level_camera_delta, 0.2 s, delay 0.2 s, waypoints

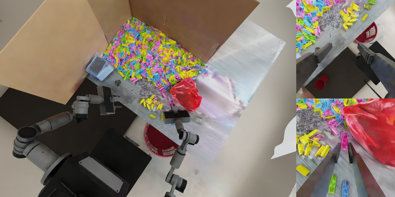R 170 1163 135, -5 78 62, 100 1 7, 17. L -184 1052 146, 40 91 7, 17 0 -98, 60. Camera 1232, 0 99 16, 100 0 0

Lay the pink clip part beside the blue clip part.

R521517414500500500485 L499500499500500500501
